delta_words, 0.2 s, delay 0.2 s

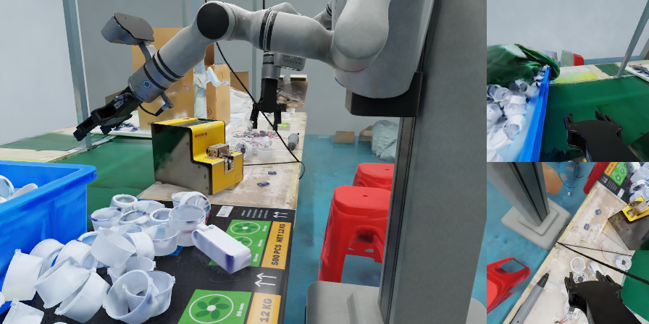R 68 172 1060, -9 98 -16, -91 -15 -39, 63. L -289 119 669, -77 58 26, 33 1 94, 63. Camera 274, 0 26 96, 100 0 0

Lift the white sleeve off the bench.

R right 3 down 13 near 13 tipaway 6 ccw 11 tipright 2
